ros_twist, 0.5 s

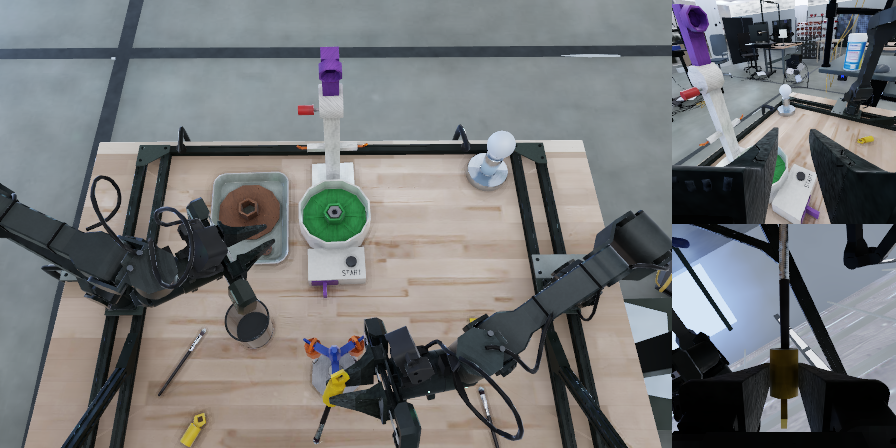R -226 9 333, -19 98 7, -86 -20 46, 22. L 10 125 318, 52 -83 -17, -85 -51 -10, 24. Camera -294 4 1020, 42 1 -91, 0 -100 -1

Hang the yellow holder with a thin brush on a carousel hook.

right_twist: {linear: {x: -0.038, y: -0.019, z: -0.010}, angular: {x: -0.04, y: -0.07, z: 0.12}}
right_gripper: {position: 0.000}
left_twist: {linear: {x: 0.000, y: 0.000, z: 0.000}, angular: {x: 0.00, y: 0.00, z: 0.00}}
left_gripper: {position: 0.024}
